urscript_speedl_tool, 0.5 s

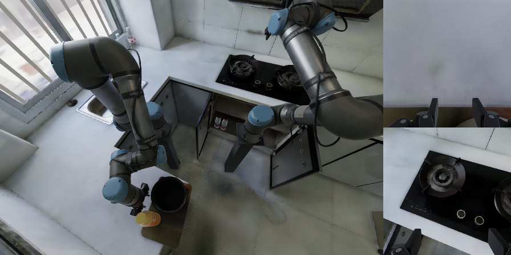R 438 464 841, 2 88 48, 100 1 -7, 88. L -268 840 79, 3 100 -1, 23 0 97, 48. Camera 881, -3 85 52, 100 4 0

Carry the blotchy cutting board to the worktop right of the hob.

speedl(in_tool([0.000, 0.000, 0.000, 0.00, 0.00, 0.00]), a=5) # right
rq_move(0) # right
speedl(in_tool([0.037, -0.002, -0.237, 0.00, -0.41, 0.01]), a=5) # left
rq_move(0) # left
